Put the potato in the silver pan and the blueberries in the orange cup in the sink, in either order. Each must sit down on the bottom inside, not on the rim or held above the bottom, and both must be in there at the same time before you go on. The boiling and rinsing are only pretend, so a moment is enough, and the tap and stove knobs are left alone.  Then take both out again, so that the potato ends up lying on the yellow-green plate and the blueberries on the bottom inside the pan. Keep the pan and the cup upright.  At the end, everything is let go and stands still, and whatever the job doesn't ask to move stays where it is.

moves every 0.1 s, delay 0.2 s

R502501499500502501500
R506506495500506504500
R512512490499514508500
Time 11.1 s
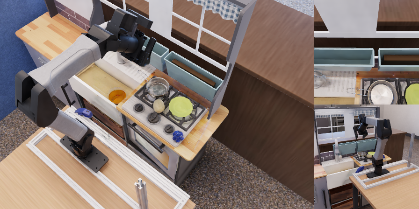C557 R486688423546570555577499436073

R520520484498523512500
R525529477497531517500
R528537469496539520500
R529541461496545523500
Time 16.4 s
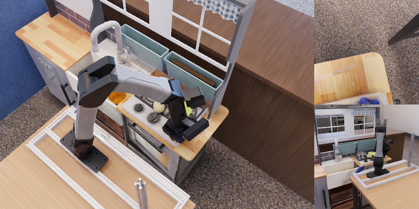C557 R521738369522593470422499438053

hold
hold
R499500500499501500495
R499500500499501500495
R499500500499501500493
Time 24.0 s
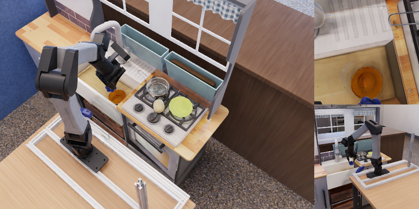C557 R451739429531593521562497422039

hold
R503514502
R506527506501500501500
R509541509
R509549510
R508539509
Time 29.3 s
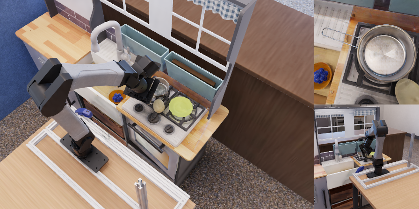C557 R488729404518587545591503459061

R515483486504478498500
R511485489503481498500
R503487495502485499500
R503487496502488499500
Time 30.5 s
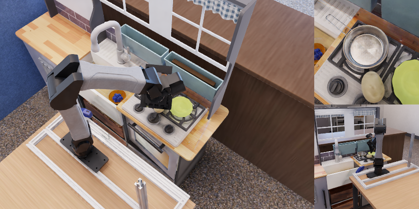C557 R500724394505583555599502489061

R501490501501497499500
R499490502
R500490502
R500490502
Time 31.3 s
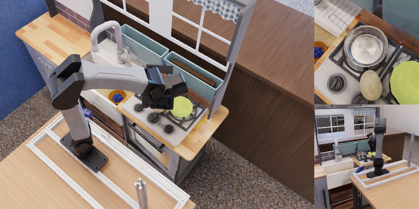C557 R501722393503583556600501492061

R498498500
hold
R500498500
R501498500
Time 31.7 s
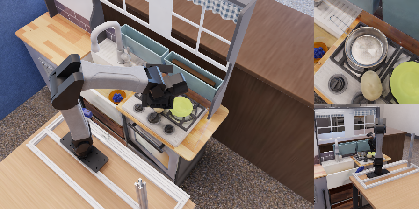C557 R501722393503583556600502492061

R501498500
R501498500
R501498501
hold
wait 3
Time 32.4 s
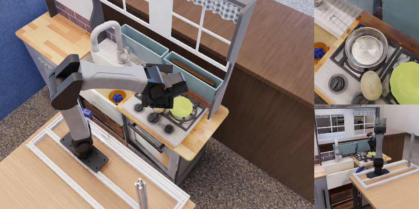C557 R501721393503583556600501492061

R503512507499499499500
R504522514
R504523513499498499500
R502531512
R502534509497501501500
R501534509497501501500
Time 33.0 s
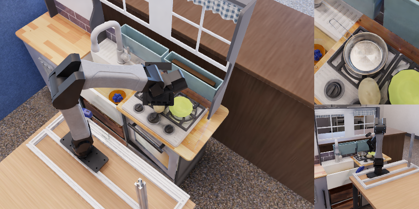C557 R502723397504582557600498496061

R501529507497501501500
R502525504497502501500
R502523502497503501500
R500524502497502502500
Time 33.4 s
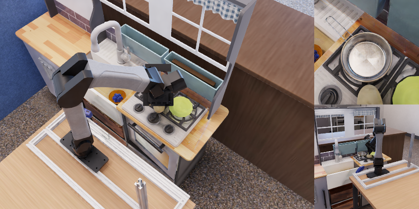C557 R503729401504582557600497497061

R498524502497502503500
R498522500496502503500
R497521499496502503500
R497522500496502503500
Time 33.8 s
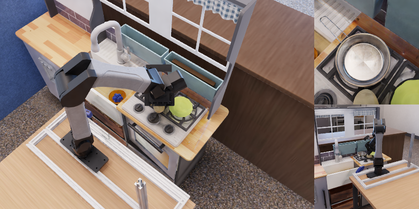C557 R503731402505582558600496497061

R496523500496502503500
R495521498496502504500
R495519497497502504500
R496516496497502503500
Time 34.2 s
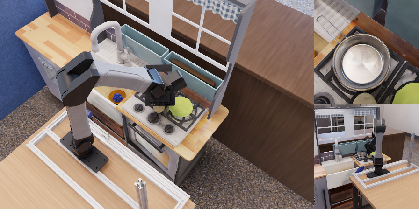C557 R504733404505582557600496497061

R496516496497502503500
R495516495497502504500
R495516495496502504500
R495514496497501503500
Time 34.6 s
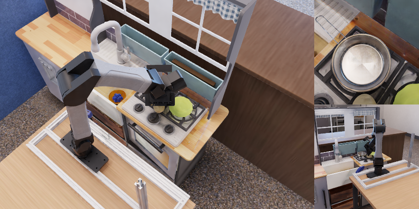C557 R504734404505582558600496496061

R497509497498501502500
R499503499
hold
hold
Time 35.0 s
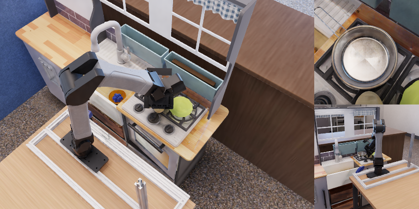C557 R502737402503583555600499495061

hold
hold
R500499501500500500495
R500499501500500500495
R500499500500500500493
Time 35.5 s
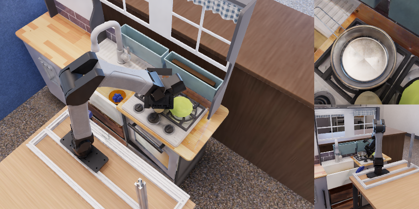C557 R502737402504583555600499495057

R501499500500500500493
R501499500500500500495
R501499500500500500493
R501499500500500500495
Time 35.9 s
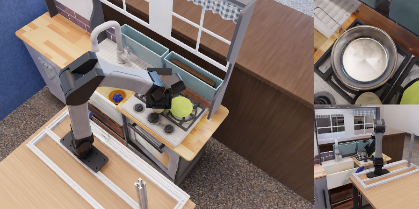C557 R502737403503583555600499495045

R501499500500500500493
R501499500500500500493
R501499500500500500495
R501499500500500500493
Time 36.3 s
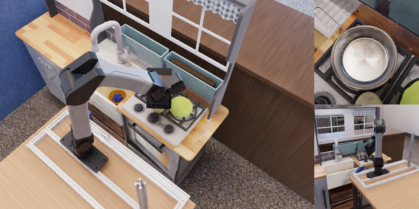C557 R502737403503583555600499495042

R501499500500500500507
hold
hold
hold
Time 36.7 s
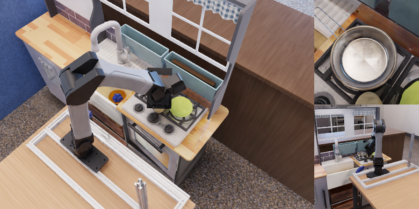C557 R503737403504583555600499495041

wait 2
R499489500
R500478500
R499463504500504499500
R497452508500508498500
R491457513501515499500
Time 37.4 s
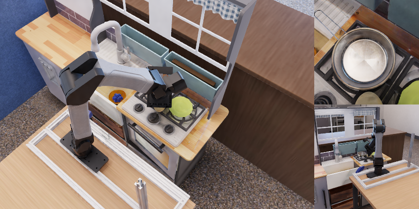C557 R503734403503584555600500494041

R488466517501521500500
R487481518500525502500
R490490517500527502500
R495495512501522500500
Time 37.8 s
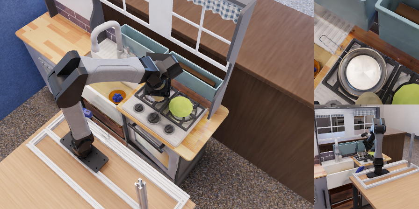C557 R500722409512584553598498481041

R497496509502521499500
R498496507502519499500
R499495509502517498500
R498495509502515498500
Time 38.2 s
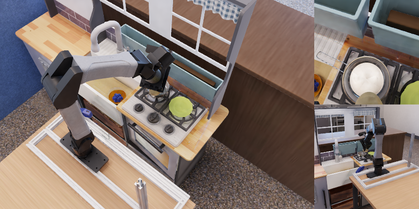C557 R499721412520585549593500462041

R498495508502514498500
R498495507502513498500
R498495507503513498500
R498495506503510497500
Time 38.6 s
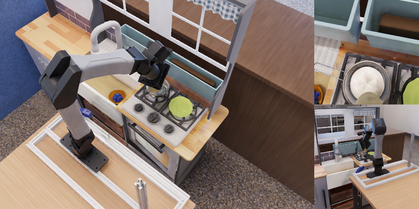C557 R498721415526585545587499451041

R499496504503507497500
R500496502503505498500
R500498501502503498500
R499498501502502498500
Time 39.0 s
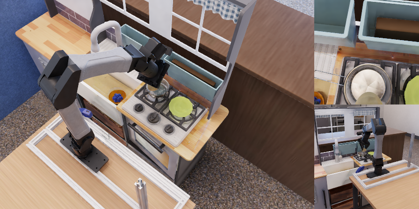C557 R497720417530585543583499445041

R499498501502501498500
R499498501
R499498501
hold
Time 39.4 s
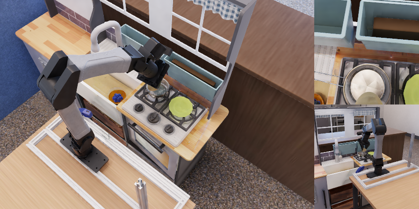C557 R497720417532584543582498443041

hold
hold
hold
hold
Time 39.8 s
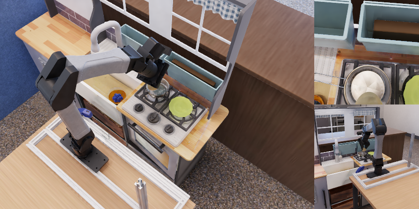C557 R497719417533584544582498443042

R505510508
R509518515501500501500
R509519514
R508525512
R507523510
R506524510
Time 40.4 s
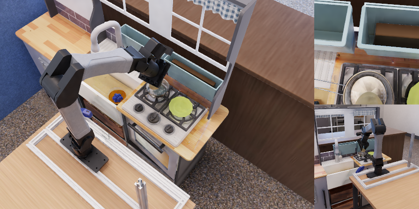C557 R499723420533583545582498443042

R505521508
R504519506
R504516504
R503517504
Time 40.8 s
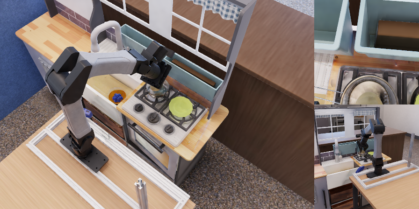C557 R500728423532583545582499443042

R502517503
R502518502
R502517502
R502516502
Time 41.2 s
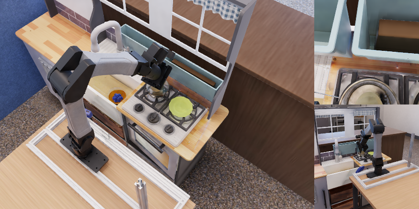C557 R501731424533582546582499443042

R501514501
R501511500
R500510500
R500509500
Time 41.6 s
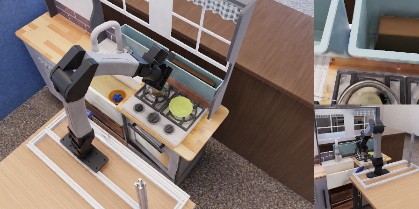C557 R501733424533582546582499443042

R500509499498500502514
R499510499498500502513
R499508499498500502508
R500504500
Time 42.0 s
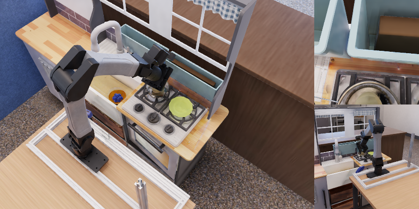C557 R501734424533583546582499443057

hold
hold
hold
hold
